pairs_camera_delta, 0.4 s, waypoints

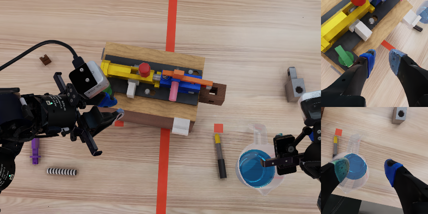R 231 51 654, -4 -22 97, 99 -17 0, 48. L -77 3 672, 71 -6 70, 48 76 -43, 20. Camera 819, 0 -24 -97

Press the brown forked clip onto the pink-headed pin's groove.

R: position x=-1 y=-6 z=-3 rotation rx=+1.3 ry=-0.4 rz=+0.1 grip=+1 | L: position x=-18 y=+14 z=+11 rotation rx=+8.9 ry=-8.6 rz=+12.2 grip=+4
